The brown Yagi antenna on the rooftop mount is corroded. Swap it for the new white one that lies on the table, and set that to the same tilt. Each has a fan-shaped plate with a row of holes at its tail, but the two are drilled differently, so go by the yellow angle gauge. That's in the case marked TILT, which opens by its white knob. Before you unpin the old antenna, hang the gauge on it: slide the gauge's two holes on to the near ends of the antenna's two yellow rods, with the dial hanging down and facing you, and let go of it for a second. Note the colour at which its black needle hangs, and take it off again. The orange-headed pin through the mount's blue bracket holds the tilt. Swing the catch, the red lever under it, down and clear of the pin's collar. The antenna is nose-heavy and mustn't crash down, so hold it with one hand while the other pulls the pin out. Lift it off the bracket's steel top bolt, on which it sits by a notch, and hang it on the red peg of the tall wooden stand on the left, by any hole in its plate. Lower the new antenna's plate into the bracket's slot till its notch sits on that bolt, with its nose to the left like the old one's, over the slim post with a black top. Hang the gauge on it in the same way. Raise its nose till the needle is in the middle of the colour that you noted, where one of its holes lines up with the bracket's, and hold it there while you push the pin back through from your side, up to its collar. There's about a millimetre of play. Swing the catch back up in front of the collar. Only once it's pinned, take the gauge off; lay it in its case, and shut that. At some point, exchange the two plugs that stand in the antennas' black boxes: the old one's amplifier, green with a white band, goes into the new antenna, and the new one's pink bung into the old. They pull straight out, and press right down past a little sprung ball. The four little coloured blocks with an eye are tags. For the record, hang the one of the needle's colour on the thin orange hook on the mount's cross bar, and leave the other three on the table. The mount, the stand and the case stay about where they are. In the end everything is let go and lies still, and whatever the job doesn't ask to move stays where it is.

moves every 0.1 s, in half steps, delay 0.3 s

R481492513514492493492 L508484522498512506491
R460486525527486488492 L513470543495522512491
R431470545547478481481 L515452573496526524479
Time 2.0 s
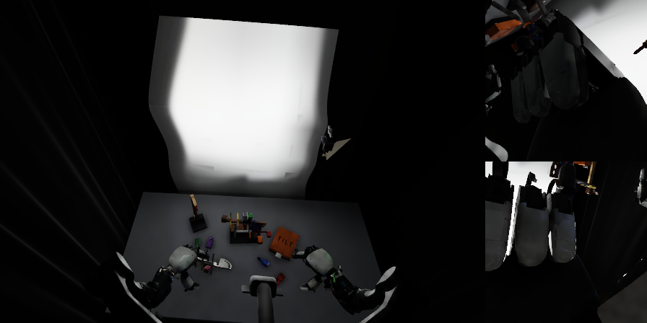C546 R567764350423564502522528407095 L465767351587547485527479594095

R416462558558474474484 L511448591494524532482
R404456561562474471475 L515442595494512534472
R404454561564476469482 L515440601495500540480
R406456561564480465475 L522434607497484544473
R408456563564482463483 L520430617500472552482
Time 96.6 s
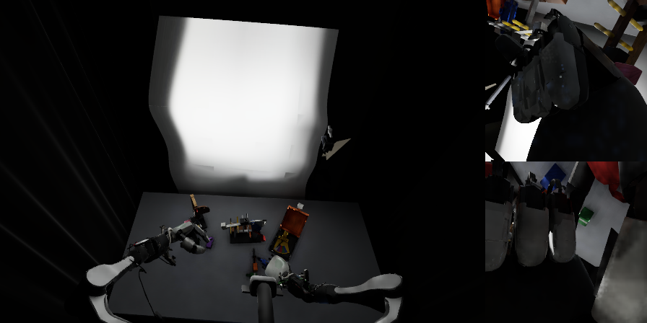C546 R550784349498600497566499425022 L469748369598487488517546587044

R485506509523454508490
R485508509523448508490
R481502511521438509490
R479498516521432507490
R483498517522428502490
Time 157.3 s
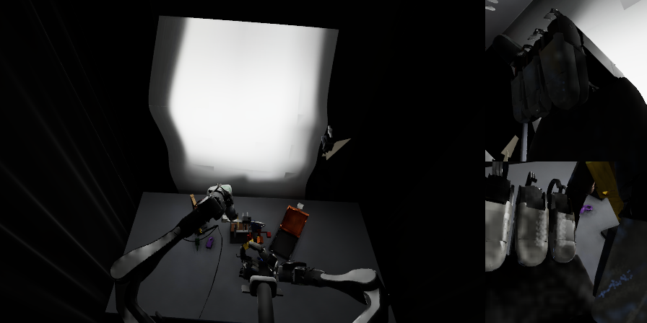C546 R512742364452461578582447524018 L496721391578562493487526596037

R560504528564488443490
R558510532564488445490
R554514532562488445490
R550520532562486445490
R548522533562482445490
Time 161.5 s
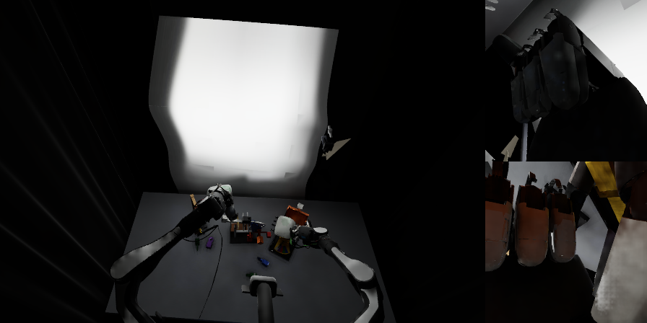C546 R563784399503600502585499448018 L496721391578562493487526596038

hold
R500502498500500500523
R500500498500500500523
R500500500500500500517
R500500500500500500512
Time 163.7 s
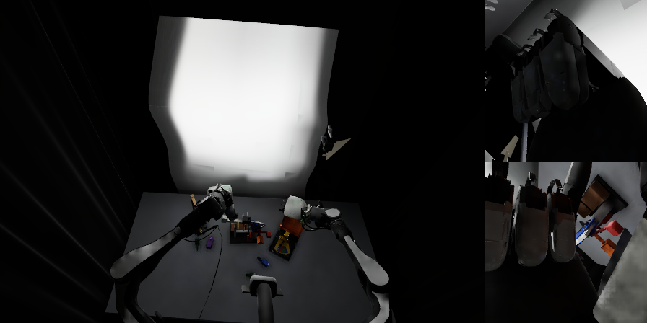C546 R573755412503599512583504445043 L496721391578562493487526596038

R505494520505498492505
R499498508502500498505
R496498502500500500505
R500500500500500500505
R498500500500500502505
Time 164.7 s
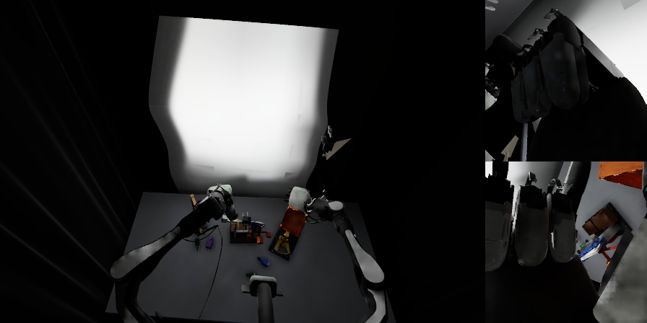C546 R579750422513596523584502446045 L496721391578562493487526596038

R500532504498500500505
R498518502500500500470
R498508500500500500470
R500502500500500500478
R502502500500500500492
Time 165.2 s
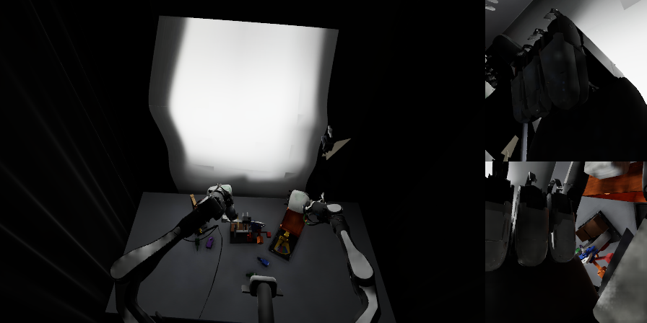C546 R580757423513596523584501446043 L496721391578562493487526596038

R502502500500500500494
R502502500500500500494
R502500500500500500494
R502500500500500500504
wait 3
R493484484494500504500
R484466469488500507500
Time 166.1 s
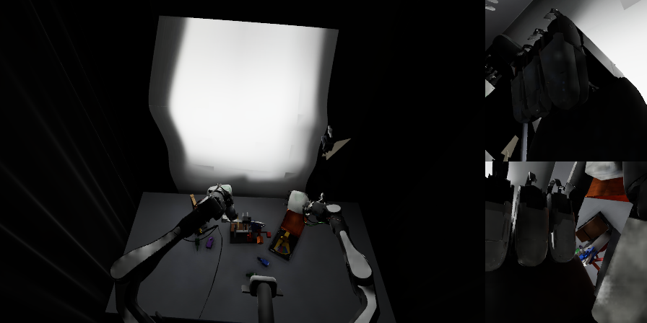C546 R579758423513596523584501447026 L496721391578562493487526596038

R472454448483500509500
R463452438483498511500
R459460431483498513500
R457468427483496513500
R456480423481496513500
R456488423481498511500
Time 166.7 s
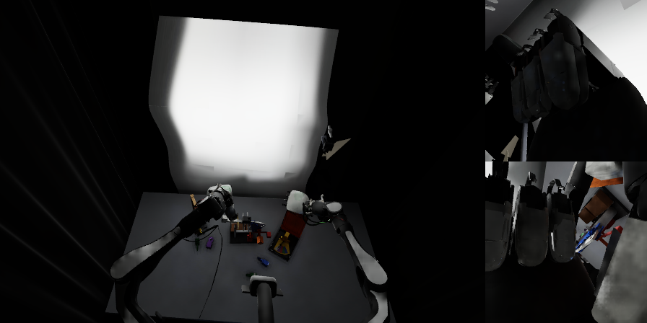C546 R573750412505599509583500445026 L496721391578562493487526596038

R458504421481498511500
R460516421481498511500
R464528422479498512500
R465536426479498510500
R467548432479498510500
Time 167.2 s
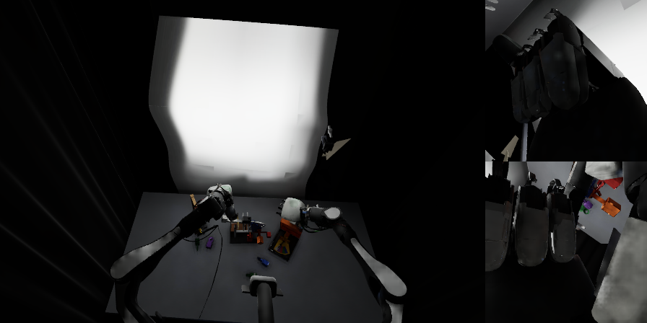C546 R563749396495600493584501445026 L496721391578562493487526596038

R465556436479498510500
R474566444479498510500
R478572449479500510500
R483572459478500508500
R486570467480500507500
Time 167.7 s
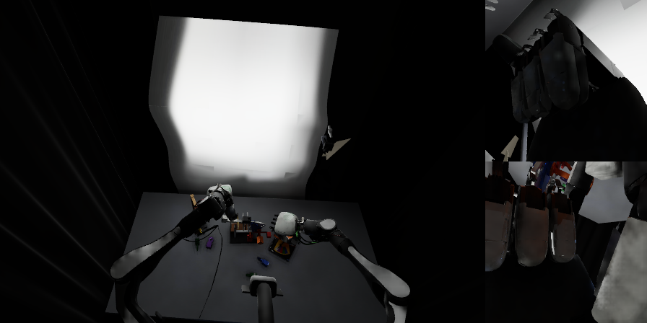C546 R554758380484596475584501446026 L496721391578562493487526596038

R492562476484498505500
R495556482486500505500
R497546488488500503500
R499542490490500503500
R500526496494500500500
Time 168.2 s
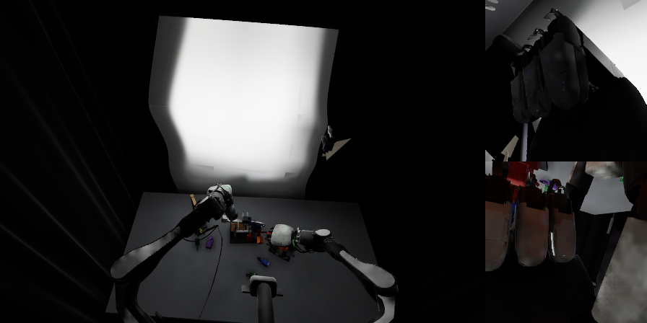C546 R549773372477589462585500447026 L496721391578562493487526596038

R502514498
R502504500
R502502500
R504502500
hold
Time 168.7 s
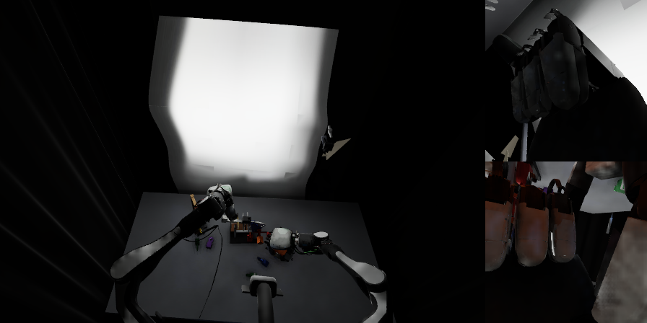C546 R548779371475587457585499447026 L496721391578562493487526596038

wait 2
R502502500500500500530
R502502500500500500530
R502502500500500500522
R496496502500500502514
R494494502500500502509
R494496500500500502507
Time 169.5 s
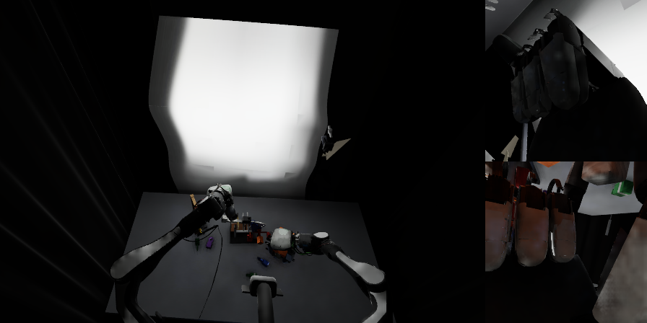C546 R550780370476587457585497447039 L496721391578562493487526596038

R496498500500500502506
R498500500500500502506
R498500500500500500505
R507478512500500500505
R514458521502500500505
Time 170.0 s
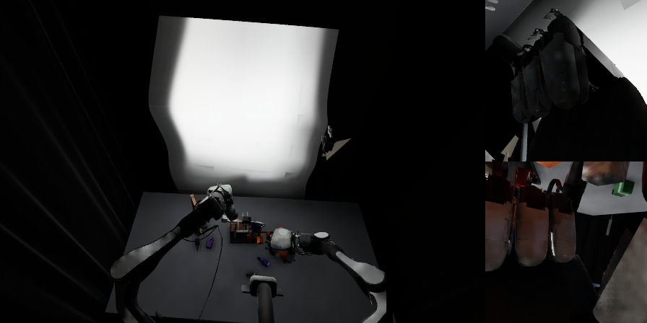C546 R550780370475587457585498447045 L496721391578562493487526596038

R507452516505506510500
R502456500503510516500
R492474471502522524500
R481486453502530532500
R470502442500538528496
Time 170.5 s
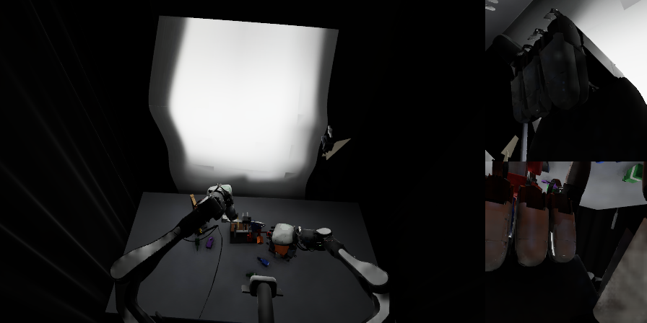C546 R550773373471586459583502445045 L496721391578562493487526596038

R466514444500540522500
R456522445495542516500
R448526446495542512500
R442522444489546511500
R438518440485548513500
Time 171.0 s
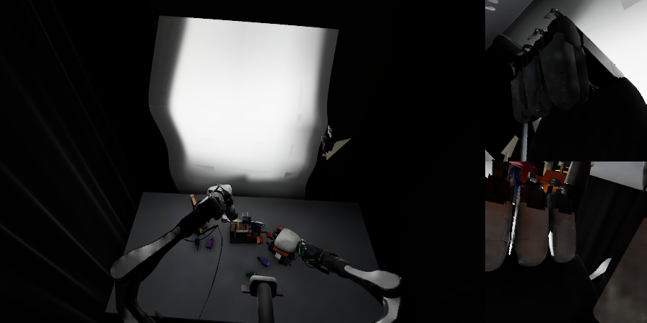C546 R544771367441579482557525422045 L496721391578562493487526596038

R438514444477550512500
R440512448473552510500
R444514452466552506500
R445514458466550504500
R451512465472536502500
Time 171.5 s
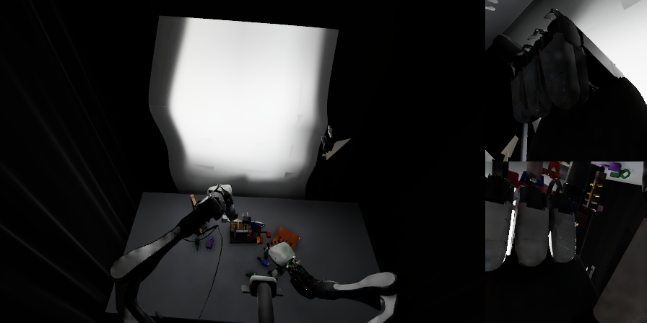C546 R536777359435576501520519404045 L496721391578562493487526596038

R458506473480524501500
R473502486490510503500
R486500495
R494500498
hold
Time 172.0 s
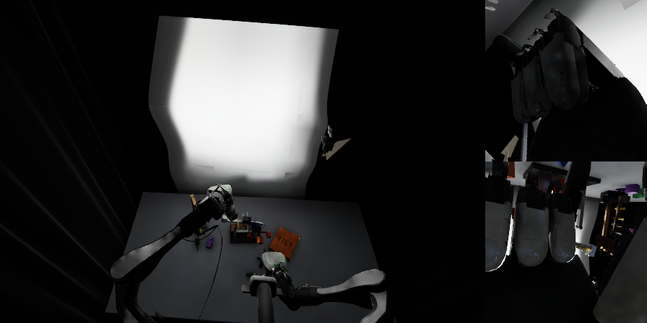C546 R528780351437577506487497401045 L496721391578562493487526596038

hold
R496512502500502498500
R492524505
R482530503
R476532500
R476528500
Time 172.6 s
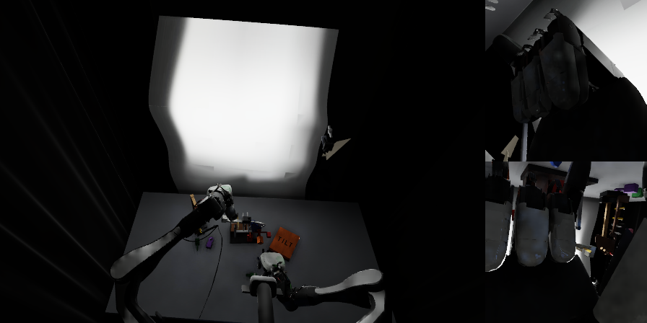C546 R526781352436577506486497401045 L496721391578562493487526596038

R478524498
R486514499500500498465
R494508498500500498465
R498502498500500500475
R500502498500500500492
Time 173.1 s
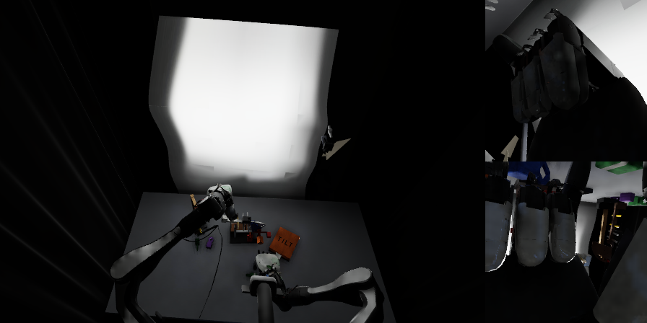C546 R522786352437577507486497401040 L496721391578562493487526596038

R500502500500500500495
R500502500500500500495
R500500500500500500495
R500500498500500500504
hold
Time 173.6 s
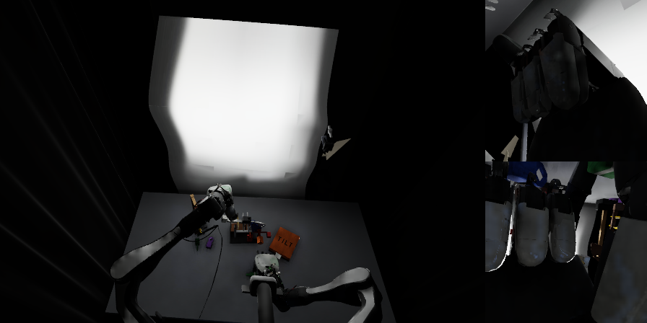C546 R522787352437577507486497401017 L496721391578562493487526596038

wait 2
R500484500
R500466500
R498454502502498502500
R497448510506496502500
R498436534524478496500
R494422557542460495500
R497412574555450488500
R506414578559448482500
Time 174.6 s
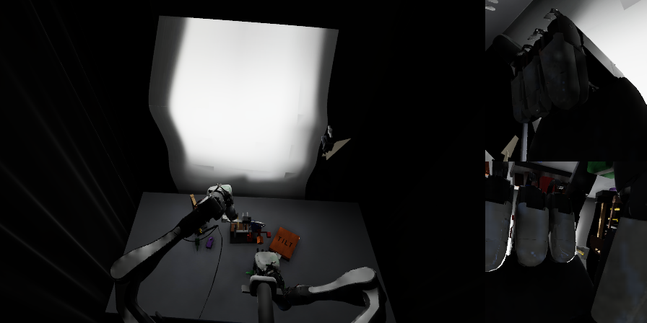C546 R521779353437578507490500401017 L496721391578562493487526596038

R510416578560450474500
R513416575562456465500
R511416573564460463500
R505414574566460463500
R509420570563464459500
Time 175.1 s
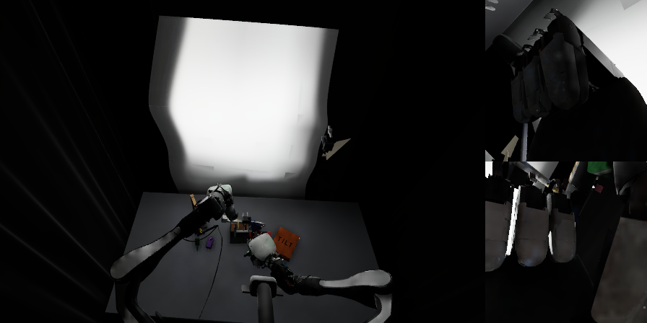C546 R518759368443581517536542417017 L496721391578562493487526596038

R513422569565470453500
R511432565565478449500
R504438562565482449500
R500458558558482448500
R496474558554484448500
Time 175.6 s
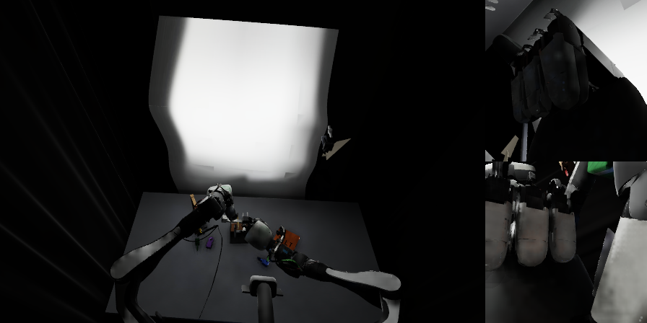C546 R518740383463580547576555465017 L496721391578562493487526596038

R497492548539490459500
R496500534526494472500
R497500518513498485500
R499500508504500496500
R498498504
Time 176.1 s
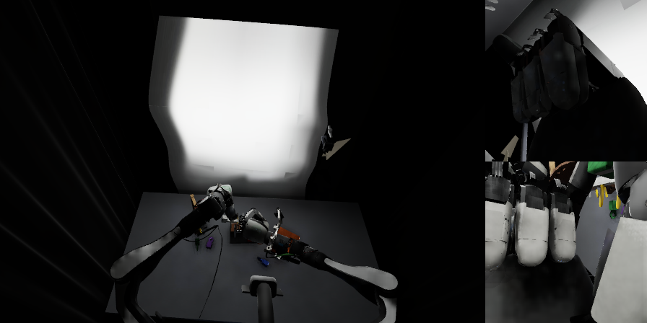C546 R518732395485562577597526498017 L496721391578562493487526596038

hold
hold
hold
hold
hold
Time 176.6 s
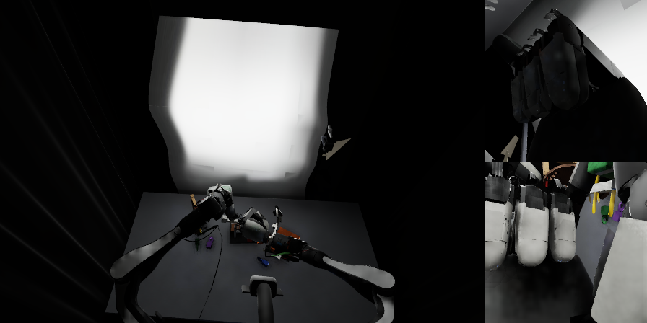C546 R518733397486562578597524498017 L496721391578562493487526596038

hold
hold
R500502498500498506500
R500504498499498510500
R500504498499498508500
R502506498
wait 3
R500508500
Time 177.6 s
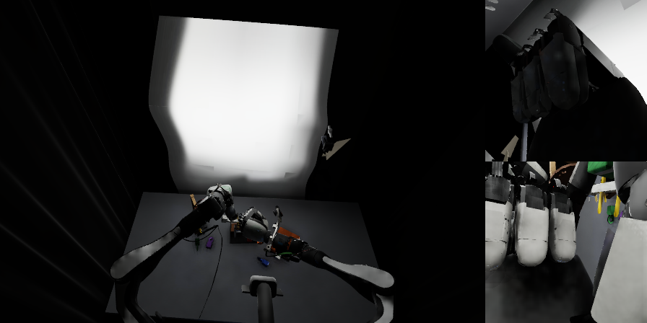C546 R517732396482560578596529500017 L496721391578562493487526596038

R498514500
R496518500
R496512500
R496512500
R496512500
R496516500
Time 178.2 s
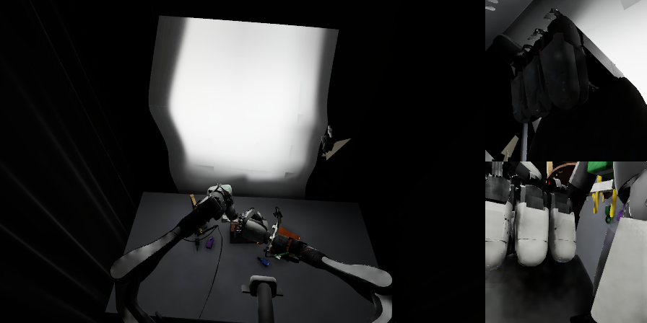C546 R517734397482561578596529499017 L496721391578562493487526596038

R496512500
R496512500
R496514500
R496518500
R496514500
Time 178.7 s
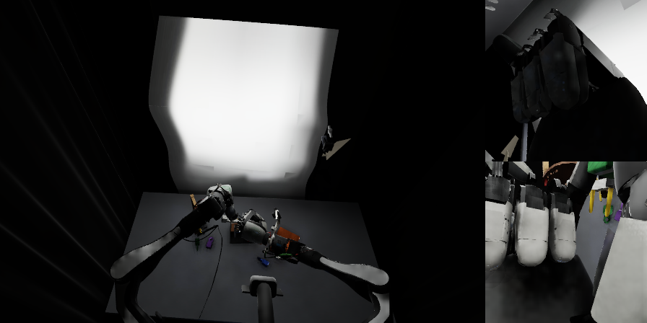C546 R517737397482560578596529500017 L496721391578562493487527596038

R498514500
R496516500
R496518498
R496514498
R498508498
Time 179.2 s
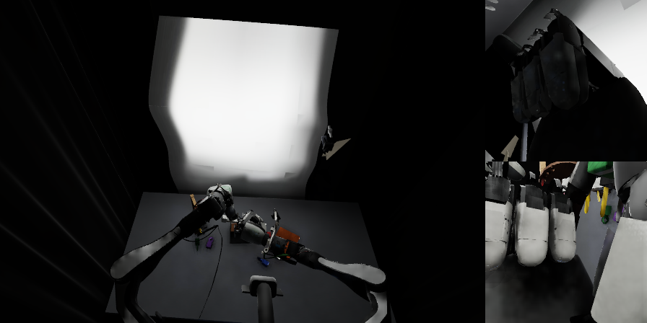C546 R516739397482560578596529500017 L496721391578562493487527596038

R498508498
R498508498
R498508498
R498508498
R498508498
R498508498
R498508498
R498506498
R498508498498500498526
R498506498498500498526
R498506498498500498520
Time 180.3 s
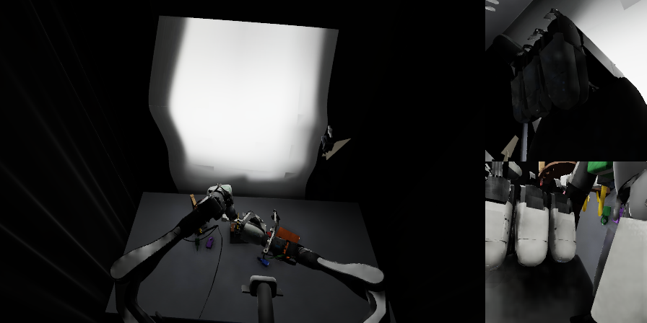C546 R516740397482559578596530500017 L496721391578562493487527596038

R502492502504500502513
R502490502502500502509
R502494502502500502507
R502494502502500500506
R502496502502500500505
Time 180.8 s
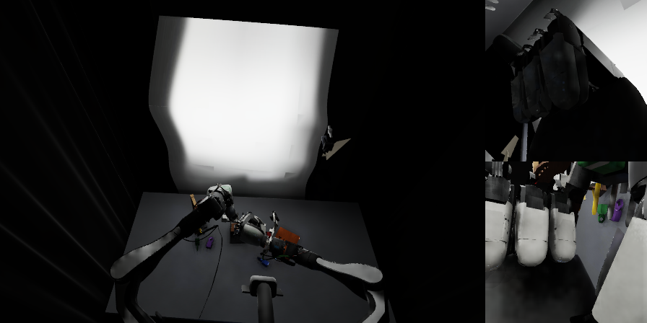C546 R515742397483561577596528499032 L496721391578562493487527596038

R502498500500500500505
R505482482500500500505
R510464465500502500505
R530458440500500502505
R549460422
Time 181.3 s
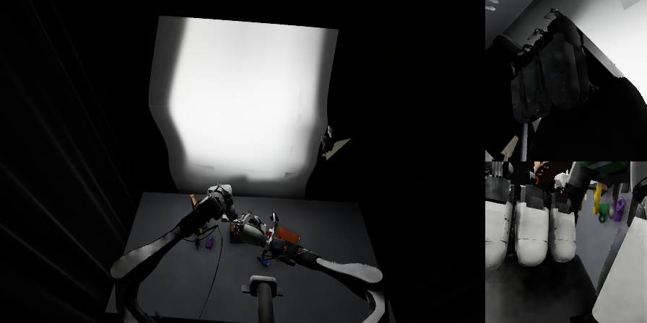C546 R515742396483561577596528499033 L496721391578562493487527596038

R570468417
R580474418
R566478439
R549482456
R526490478
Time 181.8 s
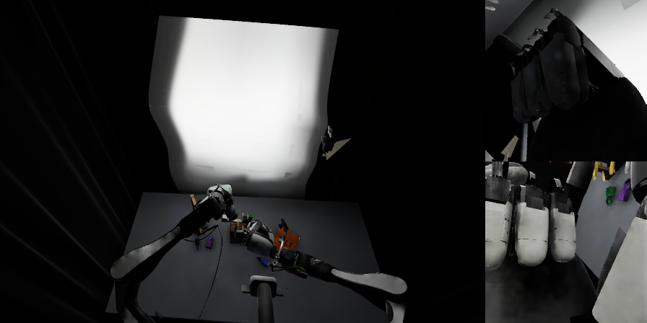C546 R523734381481560578596529500034 L496721391578562493487527596038

R511496491
R504498498
hold
hold
hold
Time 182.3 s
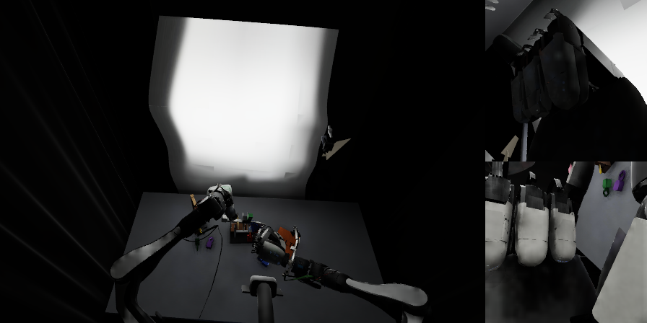C546 R531731374483560578596529499034 L496721391578562493487527596038

hold
hold
hold
hold
hold
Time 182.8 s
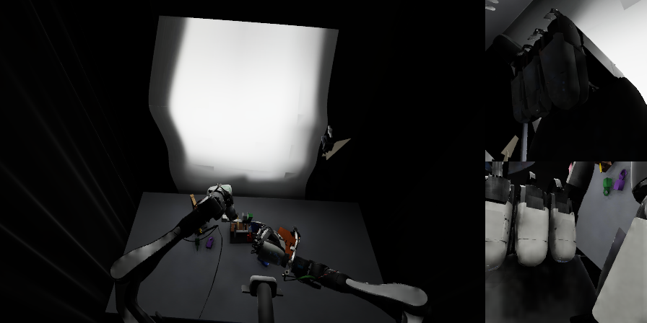C546 R531731374482560578596529499034 L496721391578562493487527596038

hold
hold
hold
hold
hold
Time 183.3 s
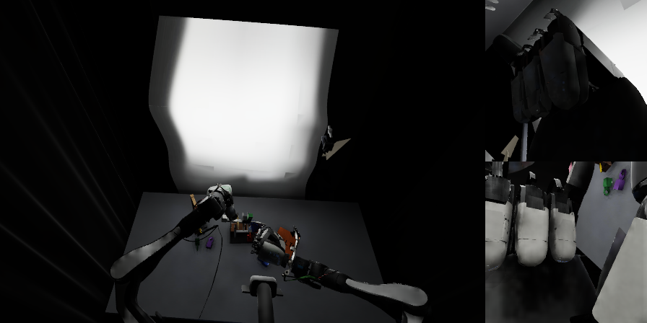C546 R531731374482560578596529499034 L496721391578562493487527596038

hold
hold
hold
hold
hold
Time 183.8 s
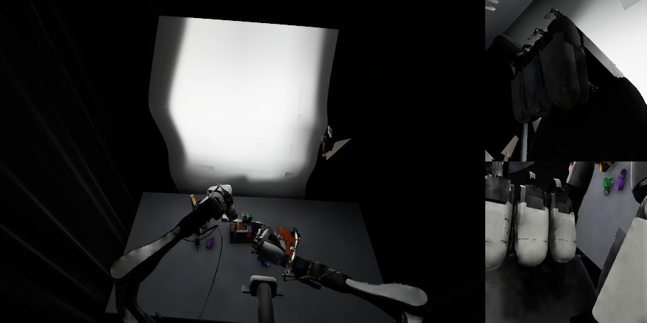C546 R531731374482560578596529499034 L496721391578562493487527596038

done
